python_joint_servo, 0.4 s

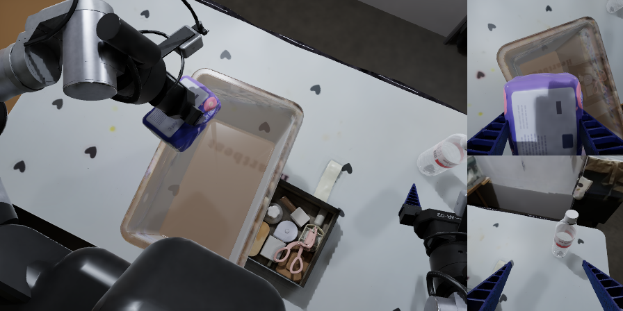R joints 0 -49 -14 -127 -51 59 -86, 449 -323 247, 81 21 -55, 27 -96 4, 103. L joints -52 69 -18 -121 88 92 47, 368 173 308, 26 -32 -91, -29 -93 24, 78. Camera 149 -32 1105, 21 11 -97, 45 -89 0
right.servo_j([0.004, -0.861, -0.238, -2.217, -0.885, 1.037, -1.495])
right.gripper.move(0.103)
left.servo_j([-0.901, 1.212, -0.313, -2.110, 1.544, 1.609, 0.817])
left.gripper.move(0.078)

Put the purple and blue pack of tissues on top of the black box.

left.servo_j([-1.105, 1.111, -0.487, -2.103, 1.521, 1.622, 0.818])
left.gripper.move(0.050)
